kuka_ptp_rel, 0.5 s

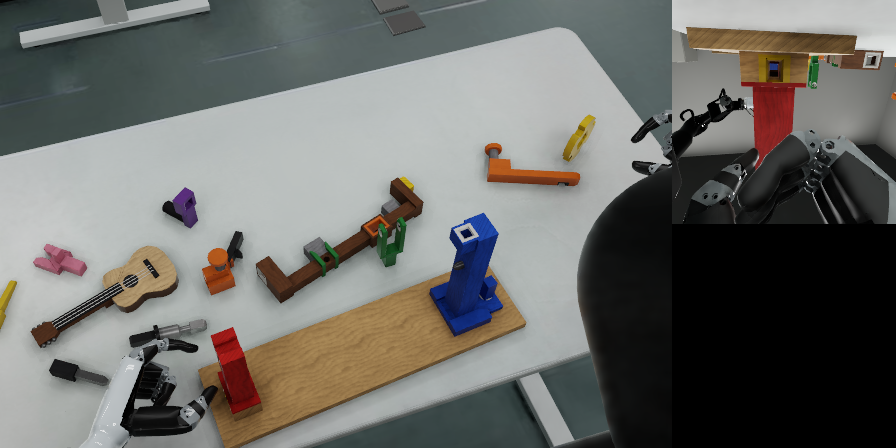R joints 18 -74 36 96 -41 -27 20, 442 -320 206, 43 90 -8, 89 -41 21, 28, tips -46 123 178, -51 174 197, -52 124 145, -72 130 134, -91 136 124. L joints -3 51 -40 -93 51 13 -24, 349 233 100, 23 -97 4, 97 23 -3, 50, tips 51 104 186, 54 188 196, 55 125 144, 76 130 135, 96 133 126. Camera -14 172 858, 56 -15 -82, -26 -97 0

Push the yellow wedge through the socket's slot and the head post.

R: GRIP(32.3)
L: PTP_REL {A1 -0.44, A2 2.54, A3 -0.87, A4 -2.33, A5 -2.11, A6 3.13, A7 7.72}
L: GRIP(56.4)
